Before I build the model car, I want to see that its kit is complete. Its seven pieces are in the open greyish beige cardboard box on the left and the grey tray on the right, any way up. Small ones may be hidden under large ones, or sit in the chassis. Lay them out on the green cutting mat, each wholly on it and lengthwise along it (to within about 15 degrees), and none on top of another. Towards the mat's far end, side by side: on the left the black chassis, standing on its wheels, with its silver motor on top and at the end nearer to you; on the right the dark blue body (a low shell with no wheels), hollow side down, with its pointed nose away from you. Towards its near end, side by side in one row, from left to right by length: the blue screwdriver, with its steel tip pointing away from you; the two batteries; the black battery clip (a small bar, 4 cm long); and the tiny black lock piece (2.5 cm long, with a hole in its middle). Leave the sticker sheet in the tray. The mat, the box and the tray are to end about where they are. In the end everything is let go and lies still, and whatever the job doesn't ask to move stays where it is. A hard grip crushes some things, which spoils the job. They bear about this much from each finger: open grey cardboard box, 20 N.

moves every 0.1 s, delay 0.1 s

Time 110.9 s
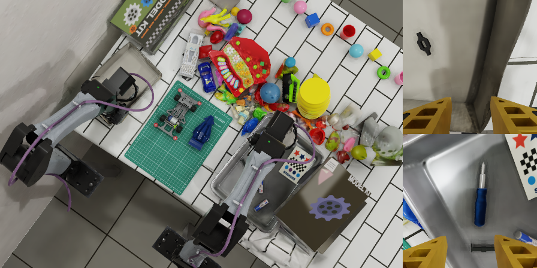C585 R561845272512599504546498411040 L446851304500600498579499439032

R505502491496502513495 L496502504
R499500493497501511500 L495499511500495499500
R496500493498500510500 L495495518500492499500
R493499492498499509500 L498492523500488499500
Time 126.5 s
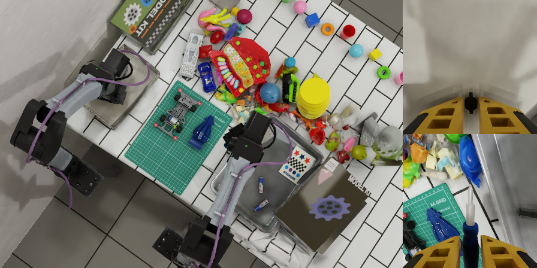C585 R537839279496598522551521416015 L443859318501600499596498474010

R455488486497495498490
R455489486497495498490
R457490487497496498490
R458492487497496498490
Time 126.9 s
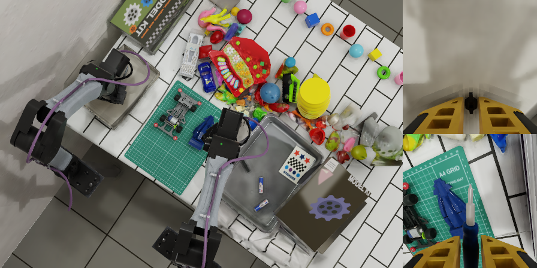C585 R524839278495598518558518420015 L443859318501600499596498474010

R459493487497496497490
R460494487497496497490
R460494487498496497490
R460496487498496497490
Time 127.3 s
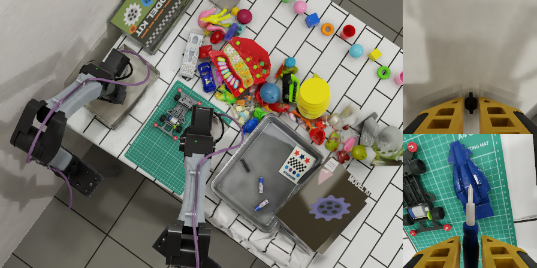C585 R507841278496599514565513425015 L443859318501600499596498474010

R462498487498496497490
R462499490499496496490
R462501491499496496490
R463505492499496496490
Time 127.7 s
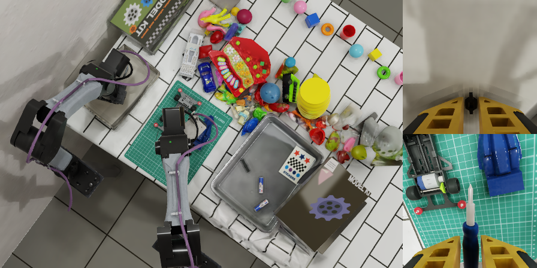C585 R494842277498599512571510430015 L443859318501600499597498474010

R463509493498496496490
R464513494498497495490
R463513496499497495490
R476505499500499497490
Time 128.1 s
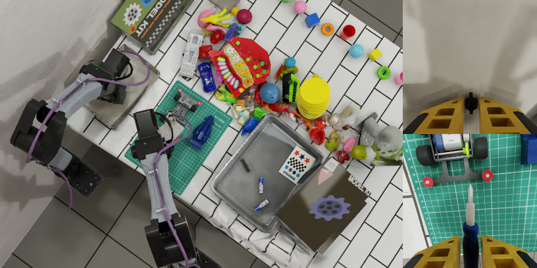C585 R480845274501600509577505436015 L443859318501600499597498474010

R476502502502498497490
R475500505503498497490
R477499507503498497490
R478498506503498499490
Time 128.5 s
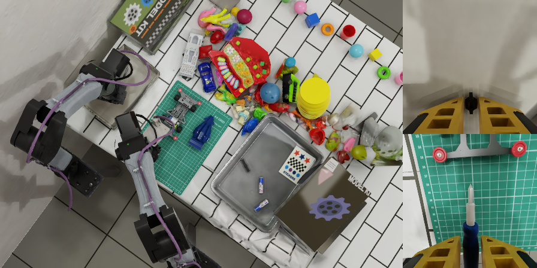C585 R470850273505600507581501441015 L443859318501600499597498474010

R487495506
R494492506503501499490
R497491506
R498495505
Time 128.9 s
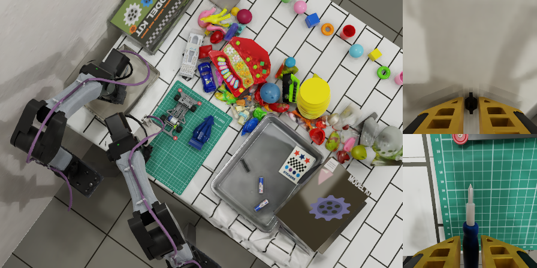C585 R466852273505600508582500442015 L443859318501600499597498474010

R499500505
R499505504
R500509503
R501510501
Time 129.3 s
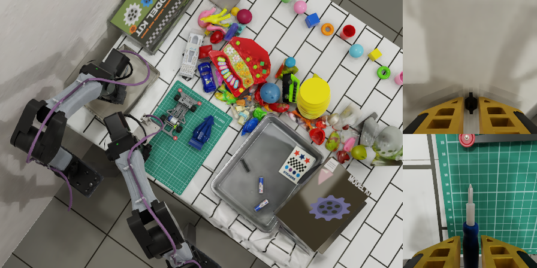C585 R465853275505599510582501442015 L443859318501600499597498474010

R502509498
R503508496
R503508496
R503509496
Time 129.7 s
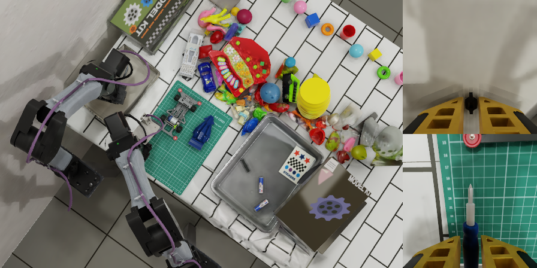C585 R464856275505599511582502442015 L443859318501600499597498474010

R503507496
R503506496
R503504497
R503503496
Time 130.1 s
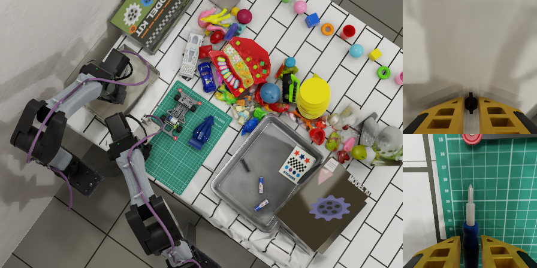C585 R464858275505599511582502442015 L443859318501600499597498474010

R503502496
R503501495
R503501495
R503501495499501499514
R503500495499501499512
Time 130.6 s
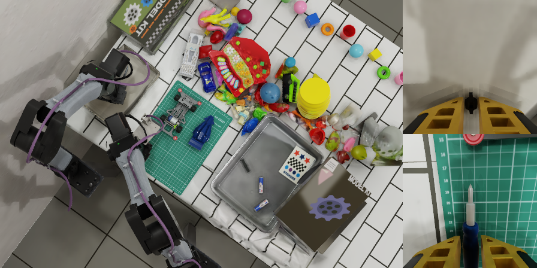C585 R464859275505599511581502442015 L443859318501600499597498474010

R503499496499500499510
R502498498
R501498499
R501498498
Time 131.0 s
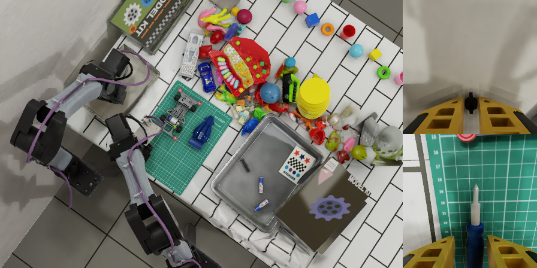C585 R465859275506599510581501442026 L443859318501600499597498474010

R501498498
R501498498
R501498498
R501498498
R501498498
R501498499
R500498499
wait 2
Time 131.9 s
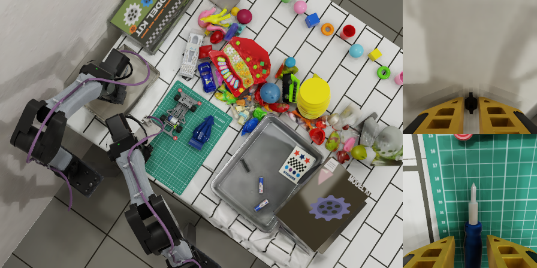C585 R465859274506599510581501442026 L443859318501600499597498474010

R499498501
R499498501
R499498501
R499498501
R499492501
R499486500
R500472499 L500494498
R501460499 L500488498
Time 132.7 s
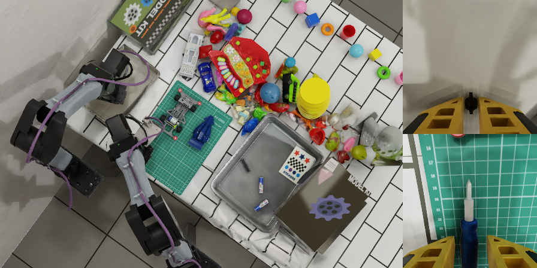C585 R466858273507599508581499442026 L443859318501600499597498474010

R512455498501498501500 L500472498
R523457495500496501500 L499456498
R536470490498494500500 L501446499
R544482489496493499500 L504442501502501500492
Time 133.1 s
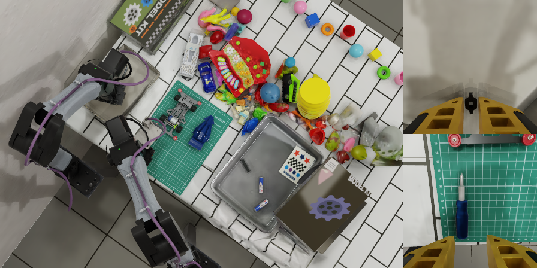C585 R467848271506599510583501444026 L442857317501600497597498474010

R546493486495491499500 L503447497
R545499483493490499500 L506457487499502502492
R544500483494489500500 L510464481499503502492
R542498485495489501500 L515468477500504501492
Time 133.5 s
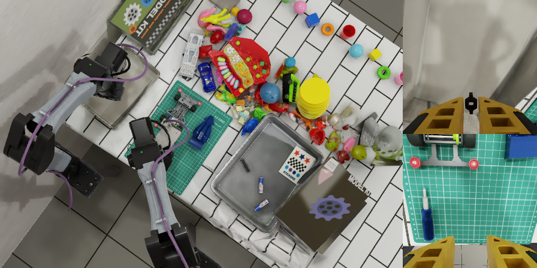C585 R484842268508599507585497448026 L444843317502600499596497473010

R527499489497490502500 L510473484
R526499490497490503500 L515478482501502500492
R529501489497489503500 L521482478502502500492
R537501487496490503500 L528484472502504500492
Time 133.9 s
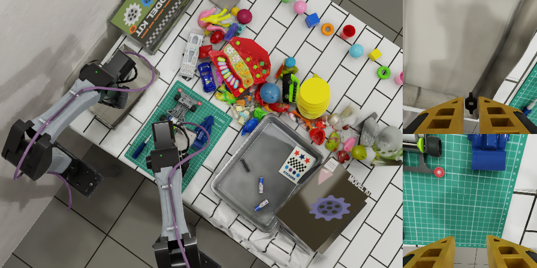C585 R494841264509599506588495454026 L448840312501600497595498470010

R527500490497492503500 L520484480503502499492
R525500491497491504500 L518487480502501500492
R527502489497489505500 L520489477502501500492
R536502486497489505500 L525491470502503500492
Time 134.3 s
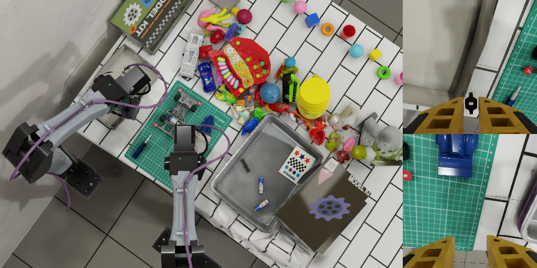C585 R507841261509600503592493460026 L457839303501600497593498464010

R526502489498492504500 L519491477502502500492
R524502491499490504500 L518492480502501500492
R526503491499488505500 L521494478502501500492
R535504489499489505500 L527496473502503500492
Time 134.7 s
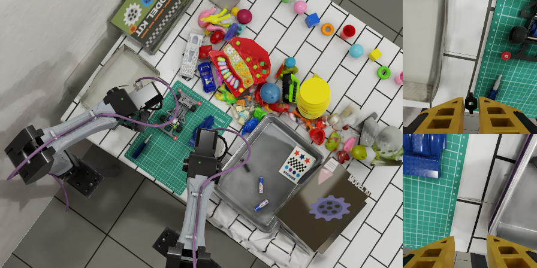C585 R518841257509600501594492466026 L463839294501600497592498460010

R527503492500492505500 L522496480502502500492
R524504493500490505500 L524497483503501499492
R526505493500488506500 L530497482503501498492
R534506492500488506500 L537498477504503497492
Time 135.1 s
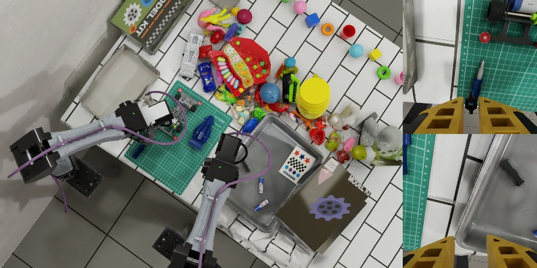C585 R529841253508600499596492472026 L468841285499600496590499456010

R526506495501491505500 L532496484504502497492
R525507498501490505505 L532497485504501496492
R529509499501489506505 L534497483503501496492
R538510498501489506500 L539500477503503496492
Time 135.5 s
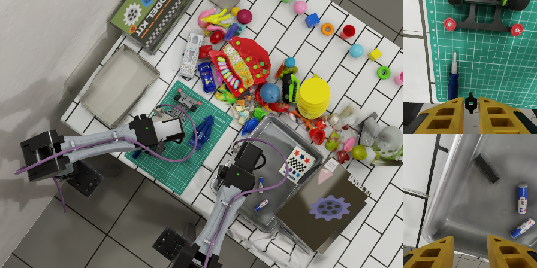C585 R539841248507600498598493479028 L475843277498600496588500452010

R531507503503491505500 L533498482503503496492
R529504506504490504500 L532498482503502496492
R530504507505490504500 L535499480503502496492
R537506506505490504500 L541502474503503496492
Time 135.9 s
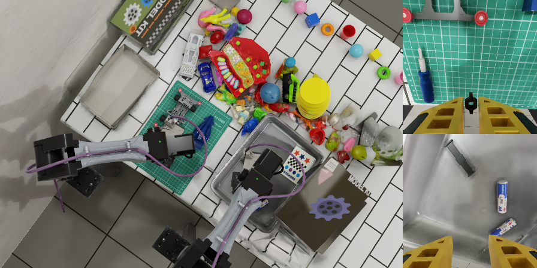C585 R547843244504600495599495485030 L481846271497600496586500448010

R530506506505493504500 L533500480503503496492
R523506507505493504500 L532500480502502496492
R518504510506493504500 L532500481502502496492
R516504511506495503500 L532500482502502496492
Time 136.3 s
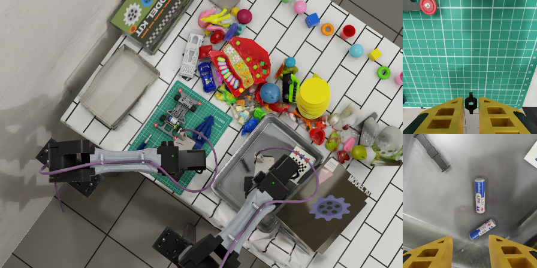C585 R556844241503600495600497492030 L489849262498600497583500445010

R513504510505497503500 L527499483502503496492
R509504511505498503500 L521497488502501496492
R507504513505499503500 L518494494502500496492
R507504512505500503500 L515494497502500497492
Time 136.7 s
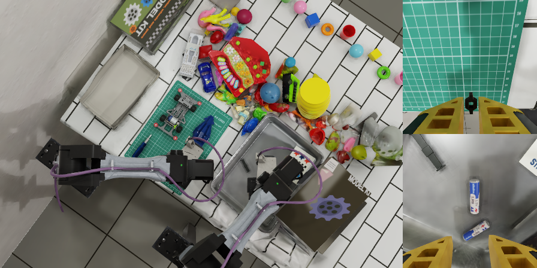C585 R558844241502600495600497495030 L494851257498600497582500443010

R506504512505500503500 L513498498502501497492
R506504512505501503500 L513502499502501497492
R505503510505501502500 L512507499502501497492
R504502507504500501500 L510510499502501498492
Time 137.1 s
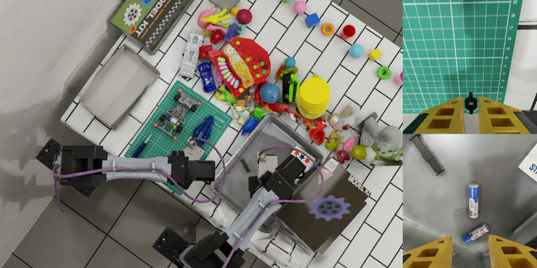C585 R559845242500600497600500496030 L495852257499600497582499443010

R503500506 L508511499
R503500504 L506509499
R502500502 L505508499
L505508499
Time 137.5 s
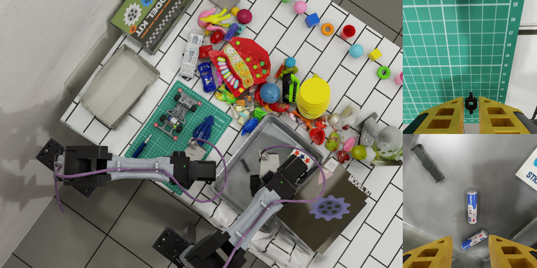C585 R559845244500600500600500496030 L496855257500600497582498443010

L505509499
L505507499
L505506499
L505505499
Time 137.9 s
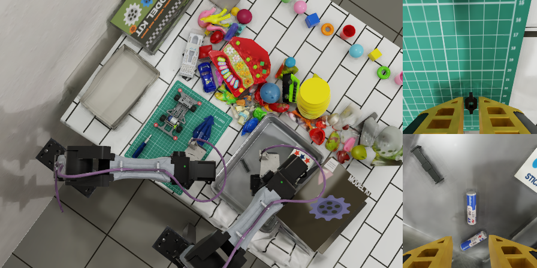C585 R559845244500600500600500496030 L496857257500600497582498443010

L505503499
L504502499
L504501499
L504501499
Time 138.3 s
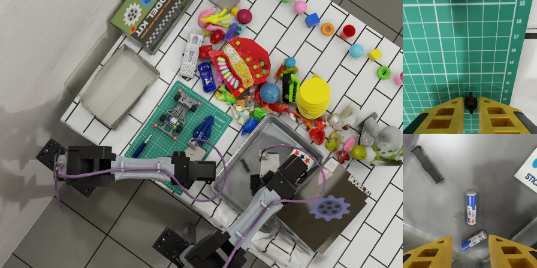C585 R559845244500600500600500496030 L497858257500600497582498443010

L504501499502501499514
L504500499502501499512
L504499500502500499509
L503498501
L503498502
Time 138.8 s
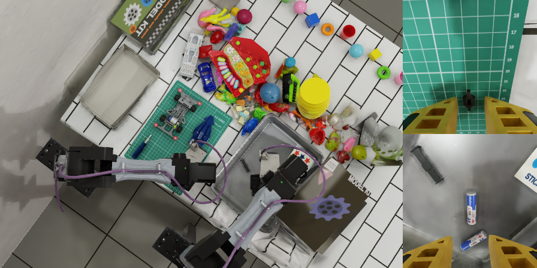C585 R559845244500600500600500496030 L497859256500600497582498442021

L503498502
L503498502
L503498502
L503498502
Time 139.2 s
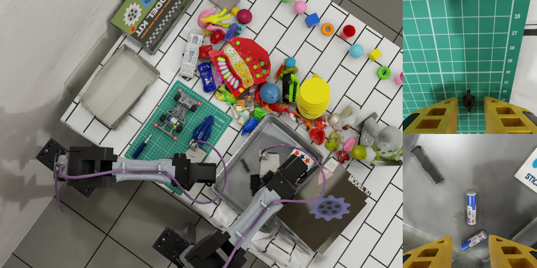C585 R559845244500600500600500496030 L497859256500600497582498443021

L502499501
hold
hold
hold
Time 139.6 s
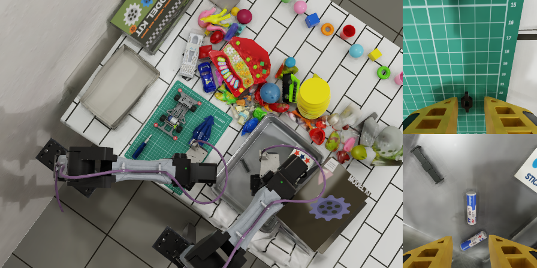C585 R559845244500600500600500496030 L498858256501600498582498443021

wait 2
R500505499 L499494500
R501509499 L499489500
R501519499 L496478503
R501529499 L491468506
R499534498 L478464514
R500533499 L469461522
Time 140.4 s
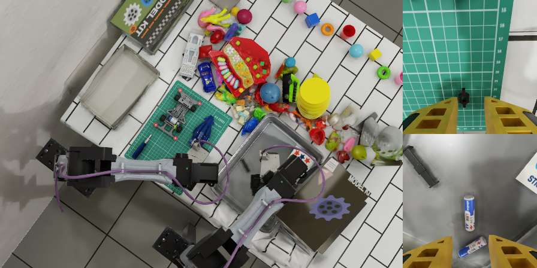C585 R560850244500600500600500495030 L498856256501600498582498443021

R501524500 L470466521
R501518500 L462477526
R501515500 L456488526500502504500
R499515499 L450492529500503505500
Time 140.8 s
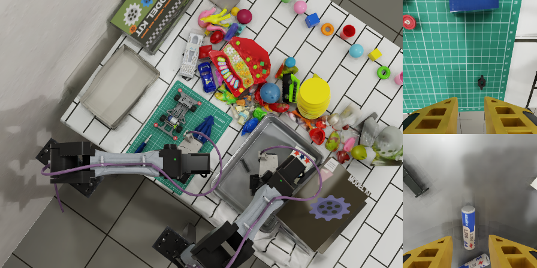C585 R560856244500600500600500495030 L495846261505600498583495444021

R498514498 L451489531500503503500
R497512497 L454487530500504502500
R497510497 L454487529500504502500
R497508497 L453489528500505502500
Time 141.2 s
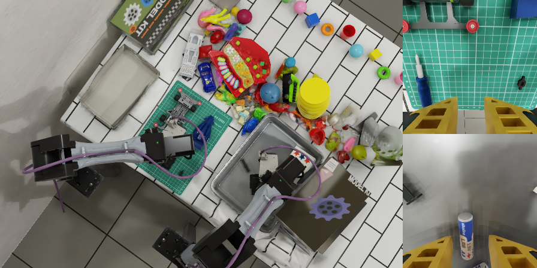C585 R561858245501600501600499495030 L482845272502600499584497446021

R496508496 L451490527500505502500
R496507496 L451491526500505502500
R496507496 L452491525499506502500
R496507496 L452492524499506503500
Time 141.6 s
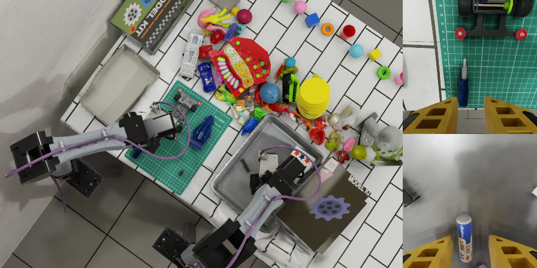C585 R561859245501600501600499495030 L470842283503600499585497447021

R496506497 L452492523499506503500
R498503498 L452493521499507503500
L452493521499507502500
L452493520498507502500
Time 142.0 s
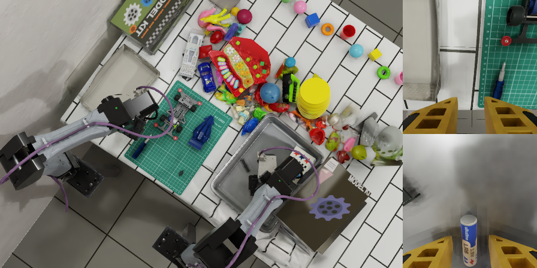C585 R560860244500600500600500496030 L459839293503600500585498447021

R500500500500500500470 L453493519498507502500
R499500500500500500470 L454493518498508502500
R499500500500501500488 L457493515498508502500
R499500500500501500489 L468494507498508502500
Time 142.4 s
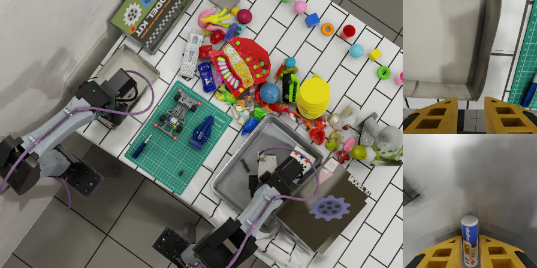C585 R560860244500600500600500496012 L446838303502600500585499448021

R500500500500500500489 L474494505498508501500
R500500500500500500489 L478493505499507500500
L478492507499506499500
L481491507499505499500
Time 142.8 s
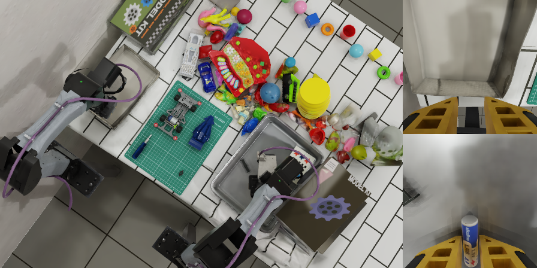C585 R560860244500600500600500496012 L439837307500600499584499446021

L485491505500505499500
L488493502499505499500
L488495500499504499500
L489495500498503499500
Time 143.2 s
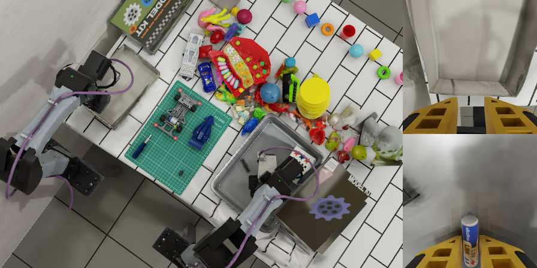C585 R560860244500600500600500496012 L435836311500600500583500444021

L489495501499503499500
L490494501499503499500
L492496499498503500500
L494496497498503500500
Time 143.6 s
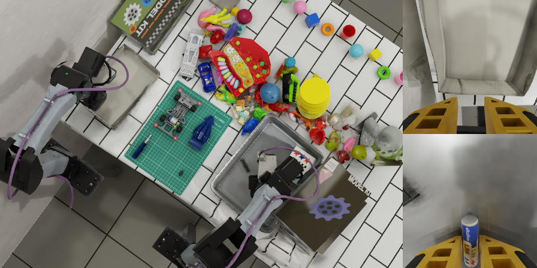C585 R560860244500600500600500496012 L433836312500600500583500444021

L496497496498502500500
L495497495
L496497495
L496497495
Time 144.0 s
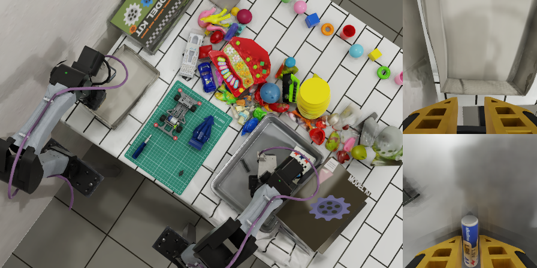C585 R560860244500600500600500496012 L432835313500600500582500443021

L497497496
L498498497
L499498498
L500498499
